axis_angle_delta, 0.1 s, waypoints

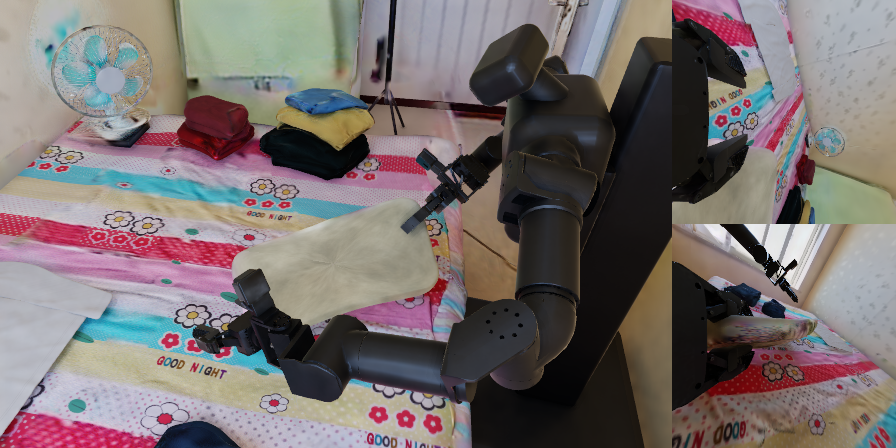R 255 -4 158, 59 71 -39, 19 -59 -78, 33. L 571 401 204, 82 -42 -39, -46 -89 -1, 82. Camera 174 968 969, 20 -75 -63, -97 -26 1

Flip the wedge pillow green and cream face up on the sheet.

right position: 0.0 0.6 1.2; rotation: -0.30 -0.75 0.59 3.7; gripper: 0.1
left position: -0.7 2.7 -0.4; rotation: -0.48 -0.79 0.38 1.5
